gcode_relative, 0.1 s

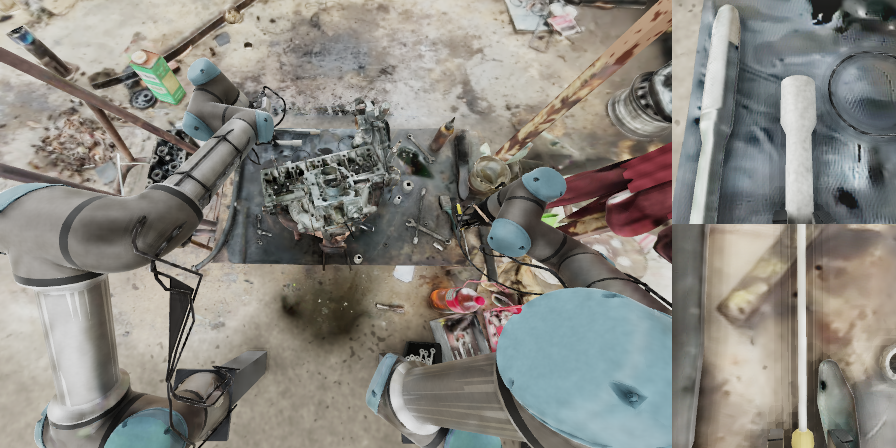R 508 -459 20, 2 6 -100, -8 99 6, 27. L 815 183 20, 0 -41 -91, -100 0 0, 16. Camera 256 -36 792, 31 -1 -95, 2 -100 2

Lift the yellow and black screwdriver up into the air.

T1 G91 G1 X0.0 Y1.5 Z0.1 A0.0 B0.0 C0.0 S2.6
T2 G91 G1 X-0.3 Y-0.1 Z-0.3 A0.0 B0.0 C0.0 S29.8
